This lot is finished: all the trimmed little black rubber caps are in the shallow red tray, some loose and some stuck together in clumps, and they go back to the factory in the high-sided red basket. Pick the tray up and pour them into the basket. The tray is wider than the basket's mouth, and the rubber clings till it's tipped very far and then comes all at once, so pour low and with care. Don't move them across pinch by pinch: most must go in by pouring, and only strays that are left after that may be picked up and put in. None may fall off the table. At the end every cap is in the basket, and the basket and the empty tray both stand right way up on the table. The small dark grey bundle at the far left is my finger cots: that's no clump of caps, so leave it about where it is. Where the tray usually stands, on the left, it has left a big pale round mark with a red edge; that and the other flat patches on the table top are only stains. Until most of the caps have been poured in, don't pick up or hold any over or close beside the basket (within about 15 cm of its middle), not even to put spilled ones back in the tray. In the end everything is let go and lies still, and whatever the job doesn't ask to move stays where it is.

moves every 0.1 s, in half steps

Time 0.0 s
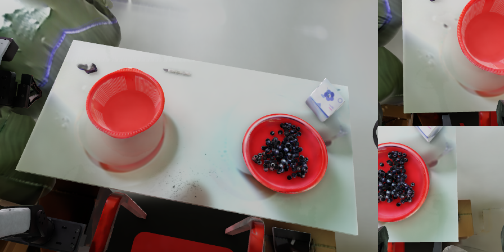C564 R620635297507588547598502482098 L408637335510589544598498482098

R500520502499500508492
R497538504498502516492
R497558508496502526488
R497566508497502534491
R495574509498502540487
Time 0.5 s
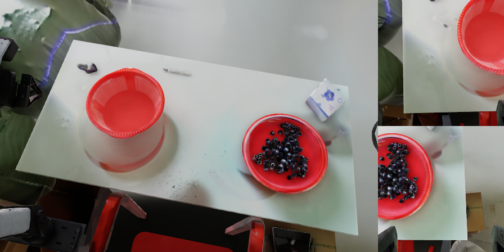C564 R621646297497591542597513478080 L408637335510589544598498482098

R492580513497502546491
R490552511501498535495
R490550513501498536491
R492554515504500539491
R492546513503500533500
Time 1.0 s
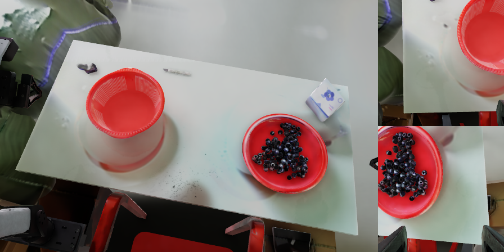C564 R621661298477590538590534473065 L408637335510589544598498482098

R490552511501498536492
R490554515502500539492
R492542513504500531500
R488548512503500535491
R490552517505500537491
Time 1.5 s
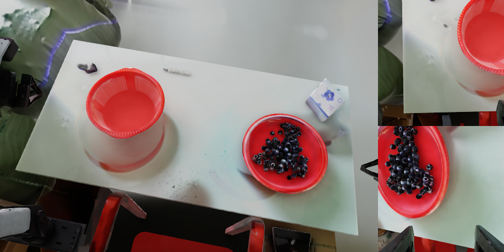C564 R620673298459584536580552470051 L408637335510589544598498482098

R492544515503500533495
R486550516501502535500
R483546520505502533500
R483546518503502533500
R479540517502502527500
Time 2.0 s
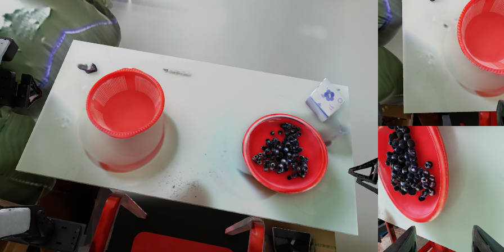C564 R618686300443575533568566466049 L408637335510589544598498482098

R481528521507502519500
R479522519506502515500
R480520515502502514500
R478514515502502514500
R480512513502502512500
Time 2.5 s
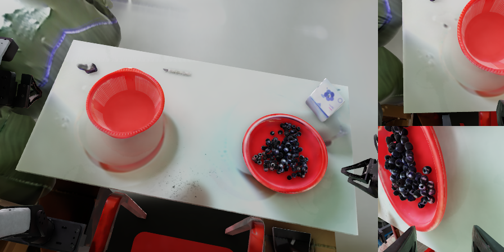C564 R616691302439572535563570467049 L408637335510589544598498482098

R482510514502502512500
R482510514501502510500
R482512512501502510500
R482510510501502510500
R487504508501502510500
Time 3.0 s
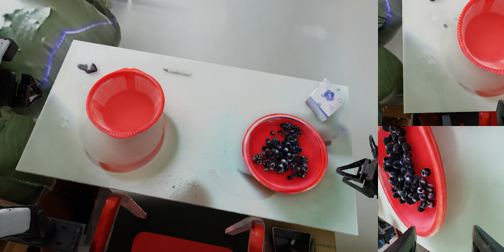C564 R614694303438570535561571466049 L408637335510589544598498482098

R489500508501500508500
R491498509503500507500
R491496509503500507500
R493496509503500507500
R493496509503500505500
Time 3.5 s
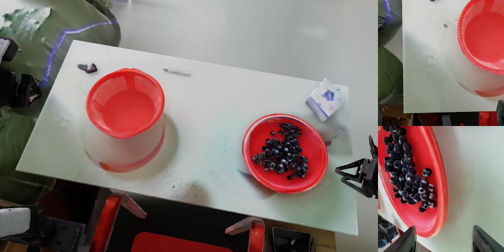C564 R614695303436569535560573466049 L408637335510589544598498482098

R495496507
R497496506
hold
hold
hold
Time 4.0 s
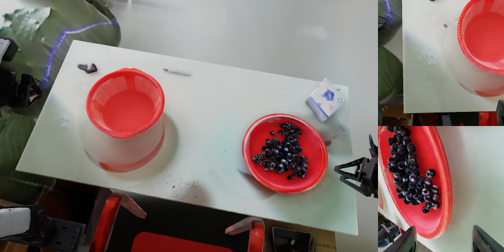C564 R613694304435568536559574466049 L408637335510589544598498482098

hold
R493516505
R484534510
R470544510
R467546507493502507500
R475530503493504507500
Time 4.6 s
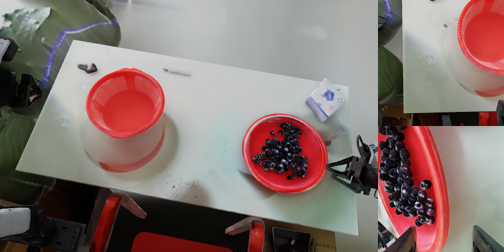C564 R610701308436568537560574469049 L408637335510589544598498482098

R478522501493504505500
R479518503495502503500
R477518503495502503500
R482518501495502503500
R486514498493502503500
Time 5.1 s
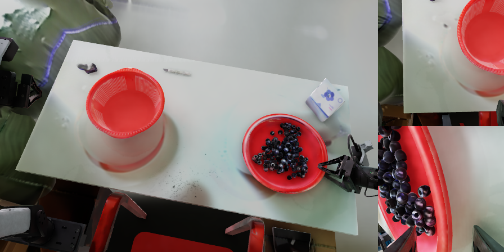C564 R606704309436567537560574468049 L408637335510589544598498482098

R488512498493502503490
R488512500496502501490
R486514502496502501495
R486514498
R490512497495502503489
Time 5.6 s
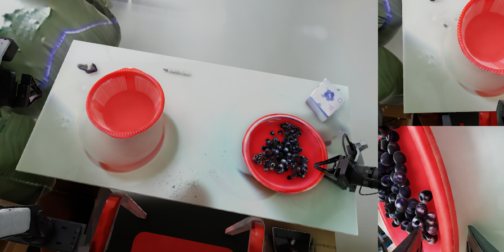C564 R604705311436567537559574468036 L408637335510589544598498482098

R495510495496502501489
R497508493496500501495
R497506493
R497506493
R499504494
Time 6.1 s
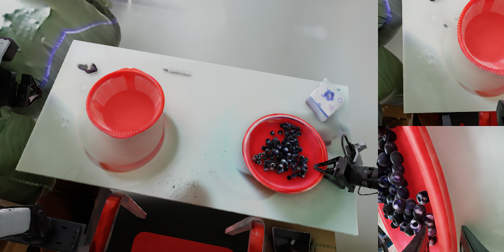C564 R604706311436567537559574467029 L408637335510589544598498482098

R499504494
R499504496
R499502496
hold
hold
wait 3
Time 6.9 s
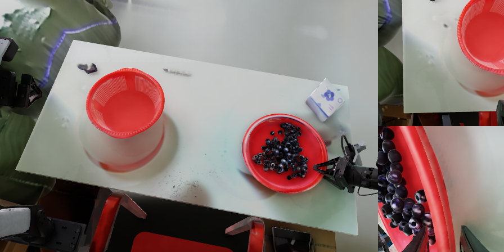C564 R603706310435567536558574466029 L408637335510589544598498482098

R500500500500500498471
R502500500500500498471
R500500500500500500488
R502500500500500500488
R502500502500500498488
R500486502502500500490
R495472503
R482450514505502505490
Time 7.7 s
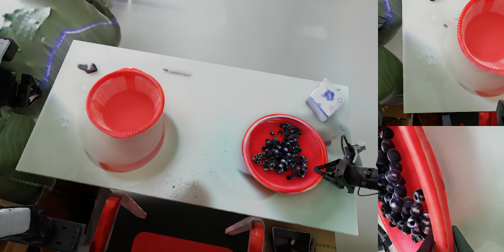C564 R603706310435568535558574466013 L408637335510589544598498482098

R468428524509502509490
R441406544514504516490
R419386559519508523490
R401378571519510525490
R391372569516512531490
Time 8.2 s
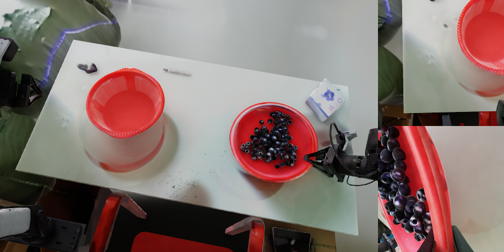C564 R591695317436566539558575469012 L408637335510589544598498482098

R397386558508510529490
R408400549504510527490
R422404551505510521490
R451408547512508516490
R450400555516506514490
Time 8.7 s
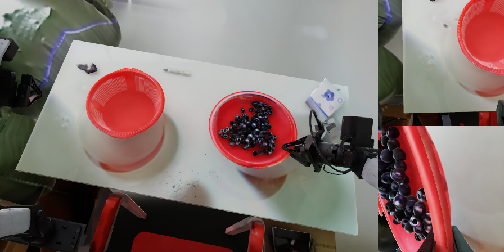C564 R575690322434565538551576460012 L408637335510589544598498482098

R442390566523506511490
R426380576525504512490
R443392560522500513490
R445400561520502513490
R438406564519504511490
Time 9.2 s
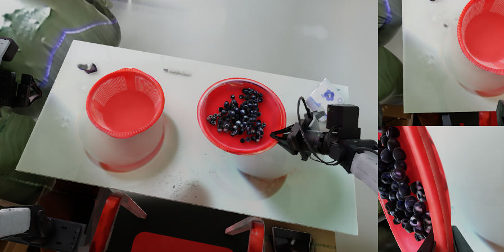C564 R564683329435564542550577461012 L408637335510589544598498482098

R423406574521504509490
R441414560519502511490
R443418560521502507490
R438418566522504503490
R423412574526504502490
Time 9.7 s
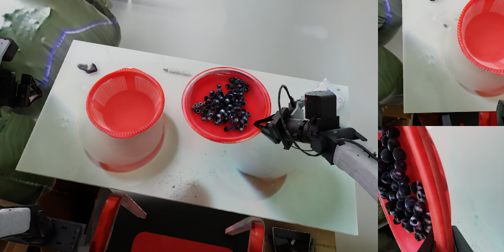C564 R552680336438565544552576461012 L408637335510589544598498482098

R440412562525502506490
R442412562528504504490
R437412570528504500490
R424410578531506498490
R440412562528504502490
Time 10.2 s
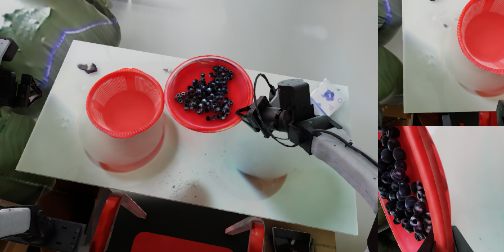C564 R539677344442565548556575466012 L408637335510589544598498482098

R441414558528504500490
R438414566529506498490
R424410576533506497490
R441412560530504502490
R443410558530506502490
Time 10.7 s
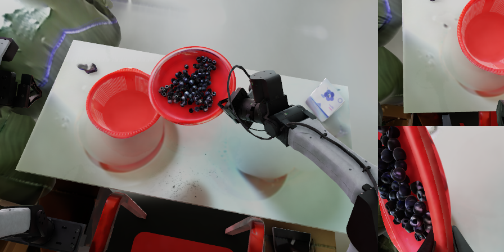C564 R528676350446567552562573471012 L408637335510589544598498482098

R440408566530508500490
R429404573532508501490
R441408558528506504490
R450408551525506506490
R460408553525506506490
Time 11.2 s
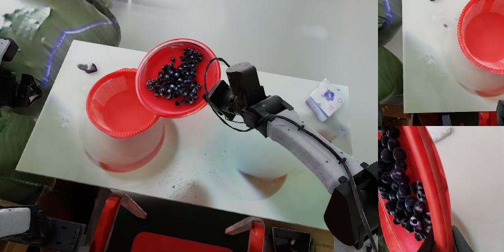C564 R517675356451567555566570474012 L408637335510589544598498482098

R462404555527506508490
R465406547525506508490
R468408542525504510490
R470408538525504510490
R473408536523504511490
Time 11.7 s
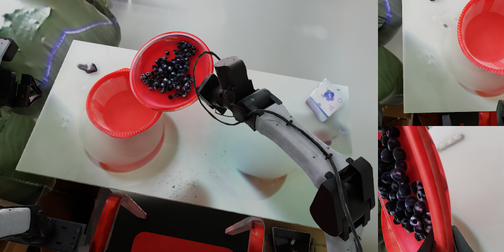C564 R512673360453567558568569475012 L408637335510589544598498482098

R475410535523504511490
R473410534523504511490
R475410533523504511490
R479410531523504511490
R484410528522504513490
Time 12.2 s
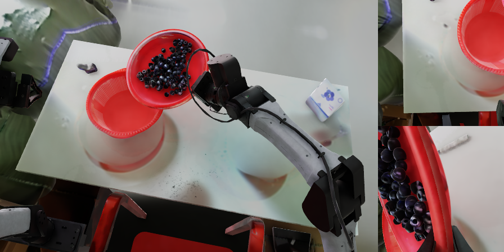C564 R509673362454567559569568476012 L408637335510589544598498482098

R488412525522504513490
R490412525520502513490
R490412525520502513490
R488412525520502513490
R491420521518502513490
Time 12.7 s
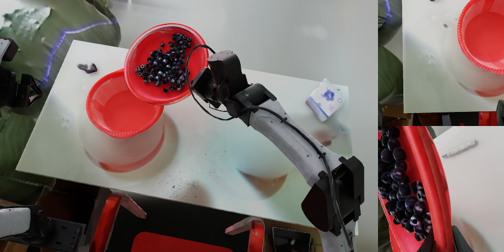C564 R508668364453563562567571478012 L408637335510589544598498482098

R494440515515502508490
R499464506507502505490
R502478502
R502482500
R500482500
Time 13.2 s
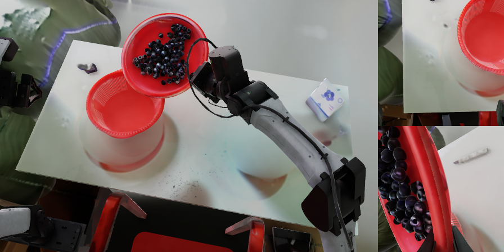C564 R508664366452560564566573481012 L408637335510589544598498482098

R502484500
R502486500
R502488498
R502490498
R502492498
R502492498
R502492498
R502492498
R502492498
R502492498
R502492498
R502494498
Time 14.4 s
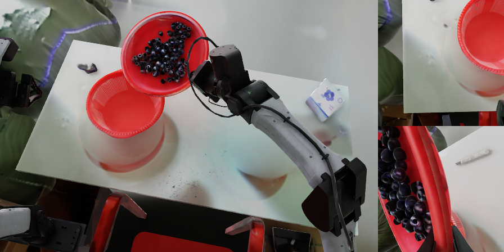C564 R508663366452559565565574481012 L408637335510589544598498482098

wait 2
R500506500
R500508500
R500508500
R496504497505502493490
R495500495508502485490
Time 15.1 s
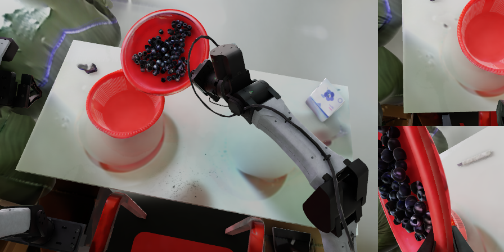C564 R508661366453559566565574481012 L408637335510589544598498482098

R489494492516504474490
R480488485521504467490
R472480482526504459490
R470474484531504456490
R473478488533506452490
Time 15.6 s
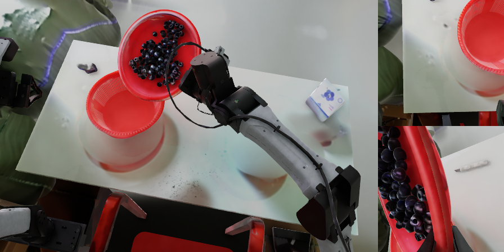C564 R503658361464558574578561490012 L408637335510589544598498482098

R479492491533510450490
R485510492531510450490
R485524492531510450490
R489534494529510452490
R495552491523512451490
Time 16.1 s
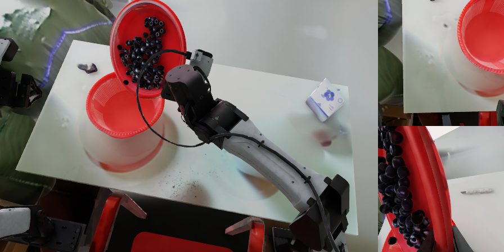C564 R496650358476544587590544502012 L408637335510589544598498482098

R501562490520512448490
R501554492519512450490
R501546490519510452490
R499544490519510454490
R498548488517510452490
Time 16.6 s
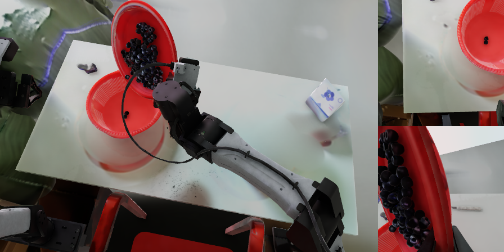C564 R494649356486531594597524506012 L408637335510589544598498482098

R496546485517510452490
R491546480517510452490
R489552478517512452490
R483560475515512450490
R481566475515512450490
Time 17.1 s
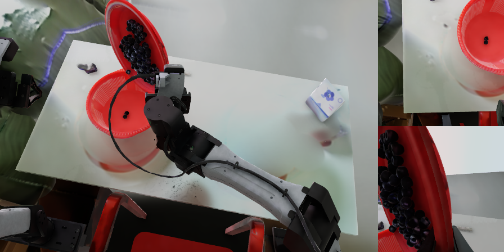C564 R490642352493514599600507507012 L408637335510589544598498482098

R477580475514512447490
R473596476510510445490
R469614477506510442490
R466622481502508444490
R464622483498506447490
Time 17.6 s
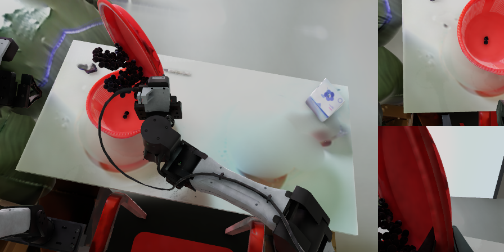C564 R487638347499496600600493500012 L408637335510589544598498482098

R467622487492504454490
R467632491490502454490
R471640502488502458490
R475644504484502459490
R475644506483502463490
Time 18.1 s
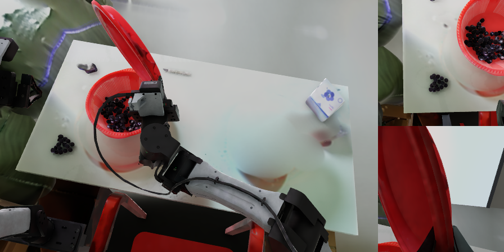C564 R486636344501492600599486498012 L408637335510589544598498482098

R475640504483500467490
R475640504482500469490
R473640504484500471490
R472630500488500470490
R474604496494500471490
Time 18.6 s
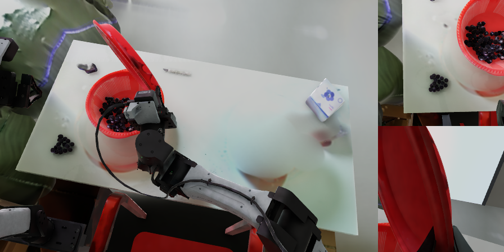C564 R483649344500496600597475499012 L408637335510589544598498482098

R481558493501500478490
R485524492505502482490
R491516495504502486490
R492524499502502488490
R494526501499502492490
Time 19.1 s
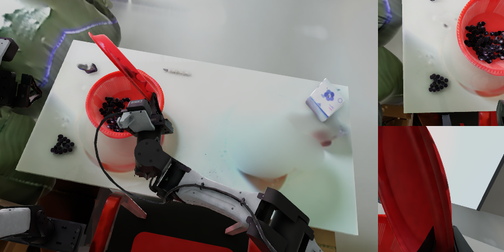C564 R481651342500493600595468498012 L408637335510589544598498482098

R495524503
R495520503
R495520503
R495516503
R498506502
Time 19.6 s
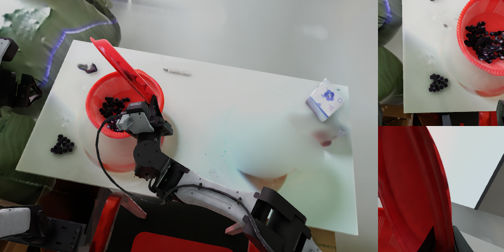C564 R481655343500495600594465498012 L408637335510589544598498482098

R498496500
R500490500
R500490500
R500490500
R500490500
R500490500
R500492500
R500494500
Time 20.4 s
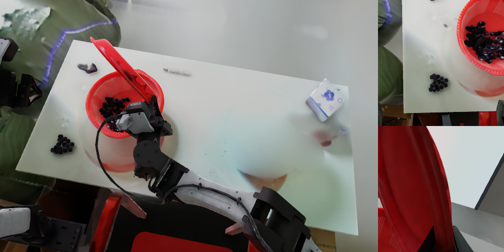C564 R481655343500494600594465498012 L408637335510589544598498482098

R500496500
R500496500
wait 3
R513480506501500506490
R527462512503500510490
R549436527502498516490
R565408540503498521490
R590386560504496525490
